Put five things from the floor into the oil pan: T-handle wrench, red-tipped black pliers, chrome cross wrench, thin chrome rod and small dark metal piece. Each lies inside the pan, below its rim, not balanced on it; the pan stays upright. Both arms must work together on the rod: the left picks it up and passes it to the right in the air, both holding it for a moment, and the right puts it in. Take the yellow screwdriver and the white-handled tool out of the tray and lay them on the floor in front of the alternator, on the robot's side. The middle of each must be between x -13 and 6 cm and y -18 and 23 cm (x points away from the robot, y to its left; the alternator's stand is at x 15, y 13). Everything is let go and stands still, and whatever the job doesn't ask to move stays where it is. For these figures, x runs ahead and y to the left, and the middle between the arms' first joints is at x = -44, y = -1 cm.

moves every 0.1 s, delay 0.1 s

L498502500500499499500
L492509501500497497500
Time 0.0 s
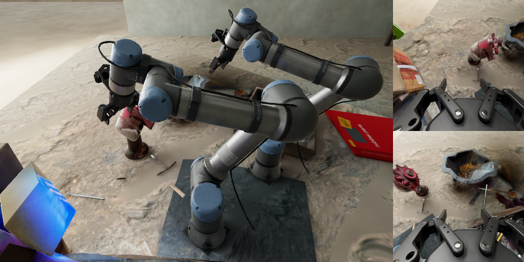C538 R526619524465588531568501573088 L430617423465588532569501572087

L484519502501493494500
L476530503501490491500
L470540505501486488500
L467550508500484486500
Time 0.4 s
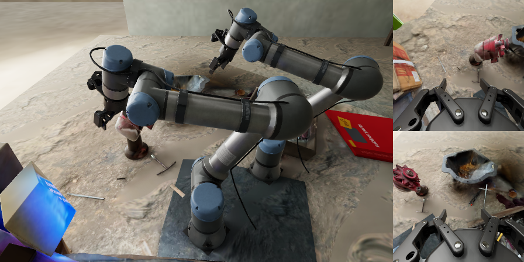C538 R526619524465588531568501573088 L424624424469590530562495578087

L466560511499481485500
L467568513498480485500
L470574515497478485500
L475579517495478485500
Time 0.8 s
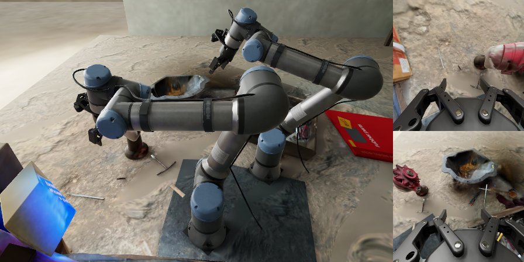C538 R526619524465588531568501573088 L412646427480595522540487591087

L481581518494478486500
L487581518493479488500
L492578516493479490500
L497573515493481491500
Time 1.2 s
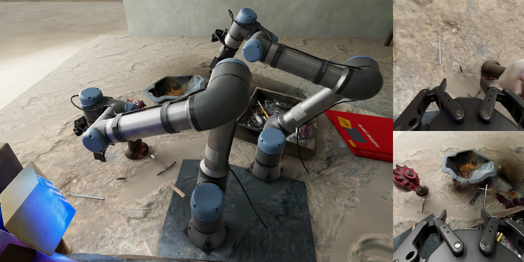C538 R526619524465588531568501573088 L405675434492599511512490599087

L501565513493483493500
L504554510494487495500
L504541507495490497500
L503525504497494498500
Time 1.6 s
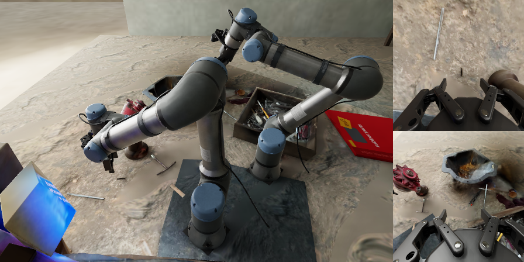C538 R526619524465588531568501573088 L406697438499600502491498600087

L502511503498497499500
L501503501
hold
hold
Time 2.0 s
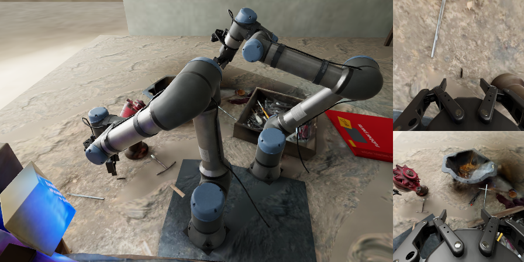C538 R526619524465588531568501573088 L406701439500600500487500599087

hold
L500516500500501500500
L503545500500503500500
L506557500500503500500
L505538500
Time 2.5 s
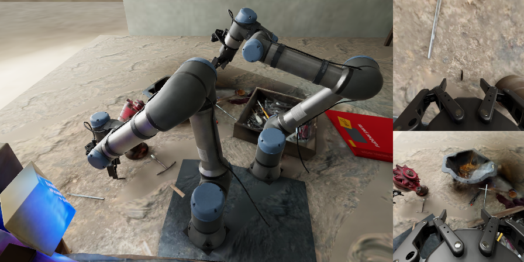C538 R526619524465588531568501573088 L407710439500600500489500599087

L502511500
hold
hold
hold
L500500500500500500460
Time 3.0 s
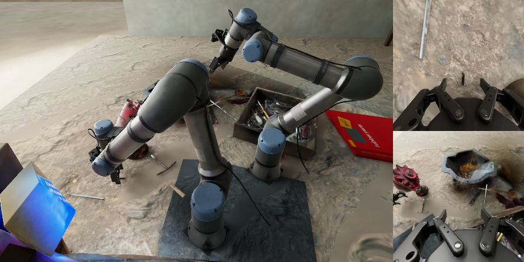C538 R526619524465588531568501573088 L407716438500600500490500599087

L500501500500500500460
L500502500500500500460
L500502500500500500460
L500503500500500500470
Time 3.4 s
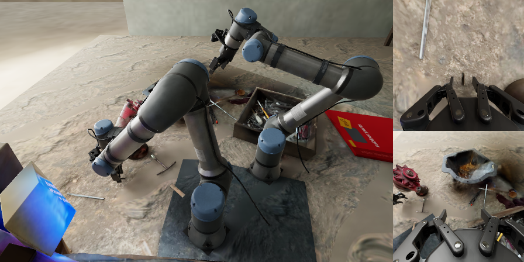C538 R526619524465588531568501573088 L407717439500600500490500599048

L500502500500500500478
L500502500500500500494
L500502500
L500502500
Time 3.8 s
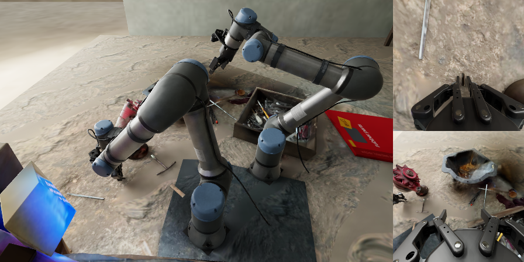C538 R526619524465588531568501573088 L407717439500600500490500599022

L501502500
hold
L500502500
hold
hold
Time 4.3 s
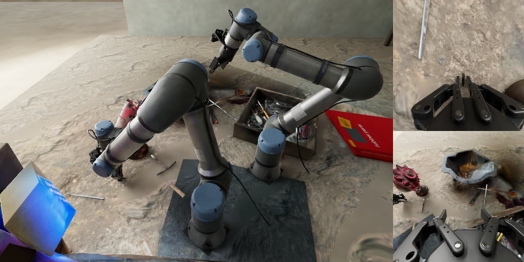C538 R526619524465588531568501573088 L407718438500600500490500599022

L500501500
hold
hold
L500501500
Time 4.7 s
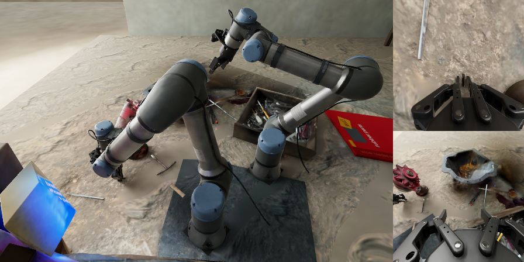C538 R526619524465588531568501573088 L407718439500600500490500599022

hold
L500502500
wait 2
L500500500
L500500500
hold
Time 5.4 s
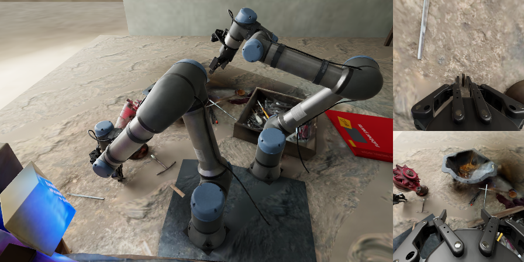C538 R526619524465588531568501573088 L407718438500600500490500599022

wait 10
L500499500
hold
hold
hold
hold
hold
hold
L500499500500500500490
L500499500500501500490
L500500500500500500483
L500500500500500500492
L500500500500500500493
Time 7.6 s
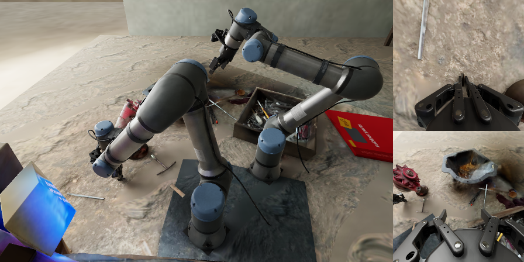C538 R526619524465588531568501573088 L407718439500600500490500600009

hold
hold
hold
hold
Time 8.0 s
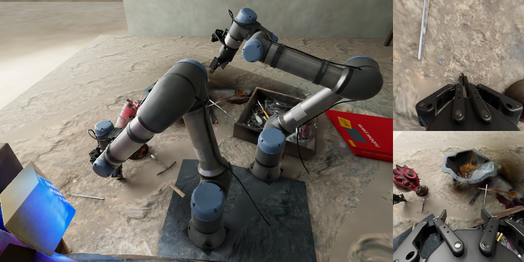C538 R526619524465588531568501573088 L407718439500600500490500600008

hold
L494489500
L488476500
L480458503
L479450505
L480442510
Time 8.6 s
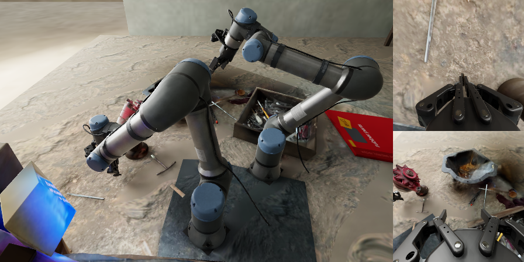C538 R526619524465588531568501573088 L403708439500600500490500600008

L482440513
L486439519500503502492
L489440522500506502492
L494441527500508503492
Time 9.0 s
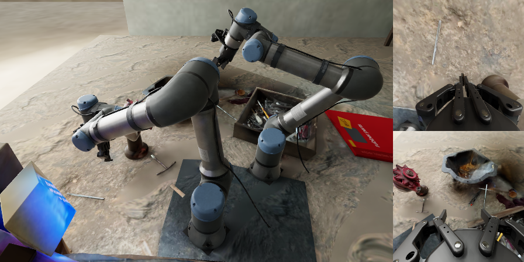C538 R526619524465588531568501573088 L397687444499600500492500600008

L496442529500507503492
L501444533500507503492
L503445534499507503492
L506447537499507503492
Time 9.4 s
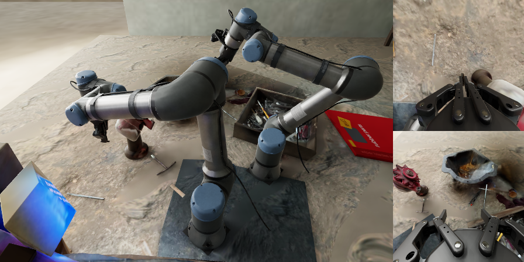C538 R526619524465588531568501573088 L396666455496600500501500600008

L507449539500507503492
L510452541500507503492
L511453542500507503492
L514455543500507503492
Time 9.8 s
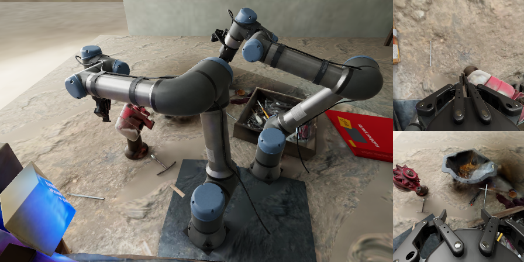C538 R526619524465588531568501573088 L399648469492600500510501599008

L514456544500507502492
L517458545500507502492
L517458545500507503492
L519460546501507503492
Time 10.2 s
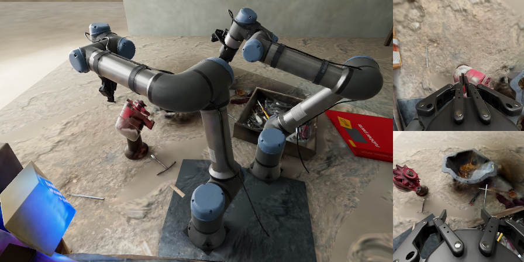C538 R526619524465588531568501573088 L405631484489599501519501598008

L519461546501507503492
L520463547501507502492
L521463547500507503492
L513477531500505502492
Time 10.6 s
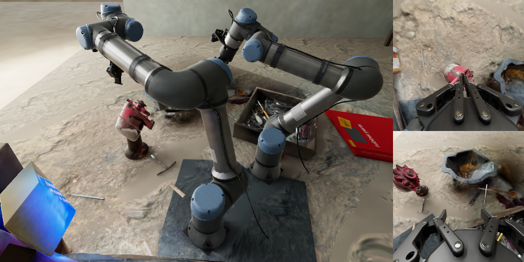C538 R526619524465588531568501573088 L412617501485599503528501596008

L506491514
L499502501
hold
hold
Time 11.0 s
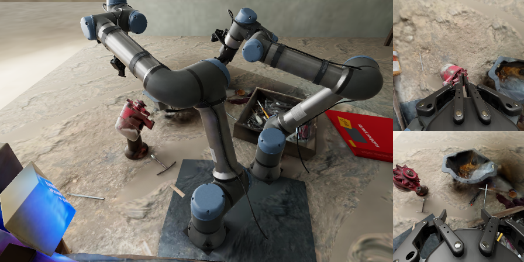C538 R526619524465588531568501573088 L415612506484599504531501595008

hold
L500509513500501500492
L503528547501505502492
L514558595502511504492
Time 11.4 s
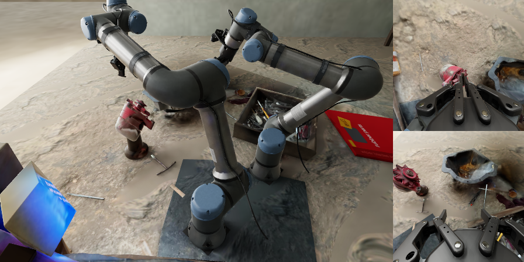C538 R526619524465588531568501573088 L414614509484599504531501595008

L533589637503517506492
L529567598501512504492
L548581607502514505492
L572599616503515506492
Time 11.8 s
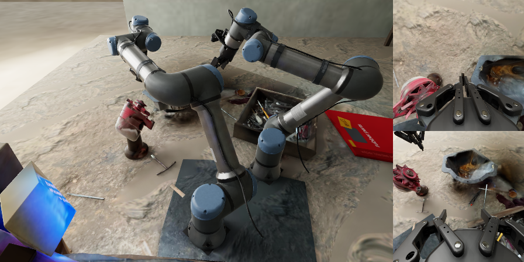C538 R526619524465588531568501573088 L424639547479597510546501589008

L568591604503514505492
L579591588503513504492
L587592578504513504492
L580582568503512503492
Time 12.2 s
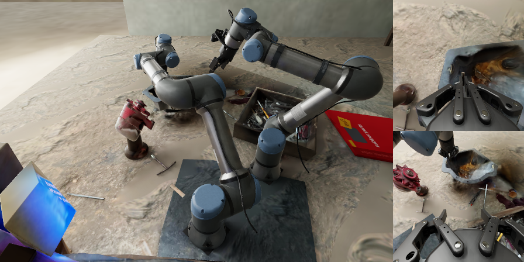C538 R526619524465588531568501573088 L449671582476595517561501580008

L565564544502509502492
L542540526502505501492
L537535522502505501492
L510509505
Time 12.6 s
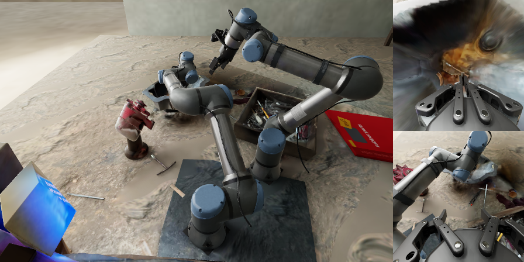C538 R526619524465588531568501573088 L473695600476594523569500572008

hold
hold
hold
L500506500
L501512499
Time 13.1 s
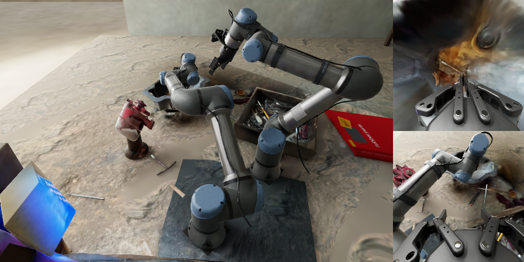C538 R526619524465588531568501573088 L474696600476594524570500571008

L501517499
L501513499
L500508501
L500506501
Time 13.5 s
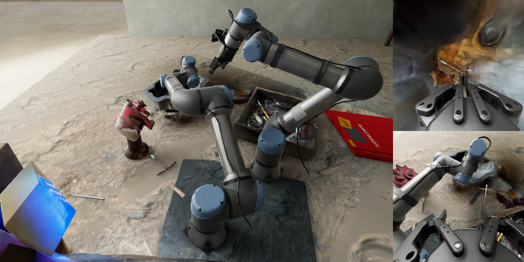C538 R526619524465588531568501573088 L474700600476594524570500571008

L500505501499500500517
L500503500500500500517
L500502500500500500517
L500502499500500500506
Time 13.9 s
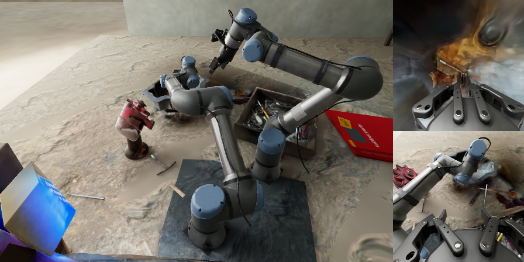C538 R526619524465588531568501573088 L474701600476594524570500571022

L493486498
L487475494
L482458486500500500506
L483451478500500500506
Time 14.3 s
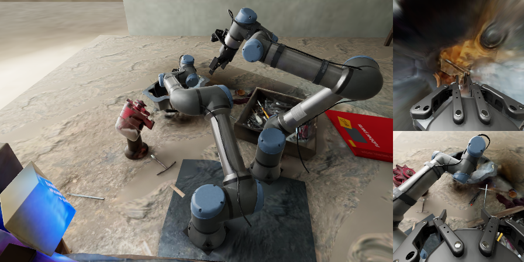C538 R526619524465588531568501573088 L471697599476594524570500571025

L487447468500500500505
L490447464
L495448459
L497449458499500499500
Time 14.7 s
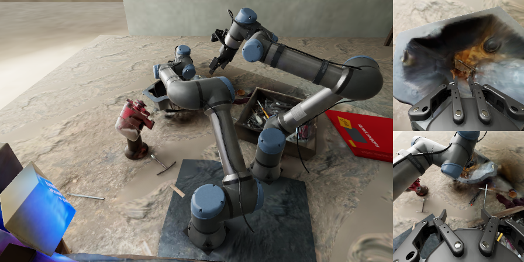C538 R526619524465588531568501573088 L467679588476594524570500571031

L501452455
L502452454
L504454452
L505454452
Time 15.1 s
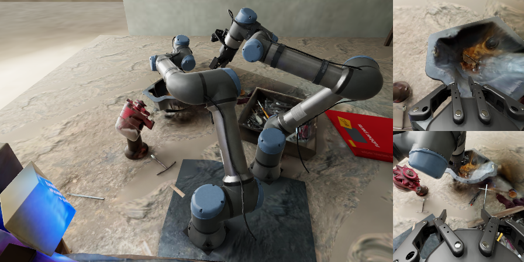C538 R526619524465588531568501573088 L467662572477595523570500571031

L507457452500501500500
L508457451
L508458450
L509457450501501500500
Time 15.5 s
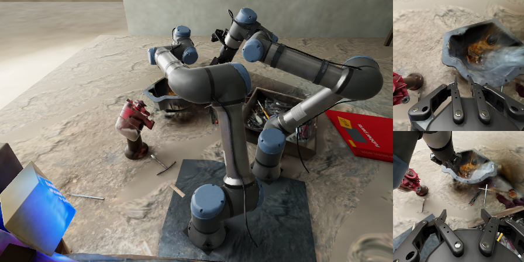C538 R526619524465588531568501573088 L470644552477595523571500571031

L510459450
L510460449
L511461449
L511460448500500501500
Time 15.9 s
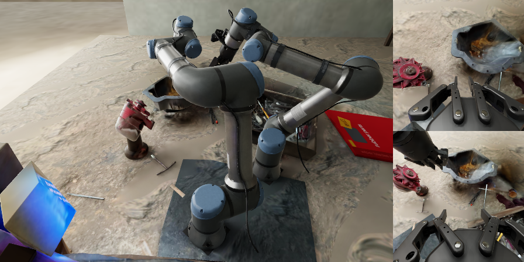C538 R526619524465588531568501573088 L473632537477594524571500570031

L512461449
L512461448
L513462448
L513462448
